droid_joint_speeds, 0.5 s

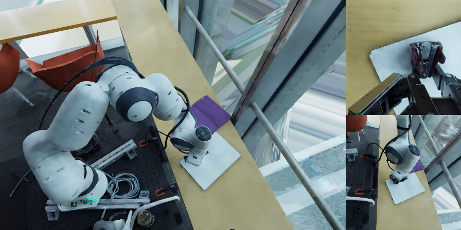R joints 22 49 -17 -120 46 163 54, 519 -6 27, -1 0 -100, 100 5 -1, 27. Camera 290 -291 1107, 17 48 -86, 94 -33 0

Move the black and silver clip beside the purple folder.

[0.01, -0.02, -0.01, -0.02, 0.02, 0.00, -0.01, 1.00]
